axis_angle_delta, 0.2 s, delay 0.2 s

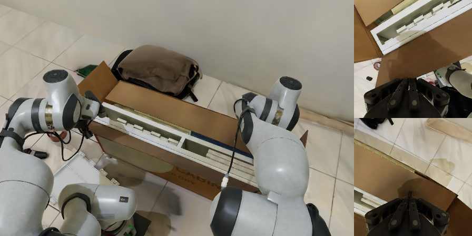R 519 -181 368, 1 4 -100, 46 -89 -3, 0. L 200 443 412, 1 4 -100, -41 -91 -4, 1. Camera -109 -115 1282, 52 25 -82, 44 -90 0

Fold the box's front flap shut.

right position: -1.6 -0.8 -0.5; rotation: -0.87 0.28 -0.41 2.4
left position: 7.7 0.7 3.6; rotation: -0.70 0.02 0.71 3.0; gripper: 0.0
